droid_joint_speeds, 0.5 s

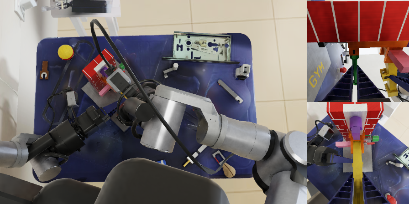R joints -64 -22 62 -111 -46 82 -59, 306 107 187, 23 42 -88, 88 -48 0, 18. L joints -20 48 -88 -73 64 -68 17, 312 136 100, 81 -59 0, 0 1 100, 10. Camera 138 -1 1166, 18 5 -98, 28 -96 0

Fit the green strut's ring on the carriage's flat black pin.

[0.00, 0.00, 0.00, 0.00, 0.00, 0.00, 0.00, 1.00, -0.01, 0.01, 0.00, 0.03, -0.01, -0.01, -0.05, 1.00]
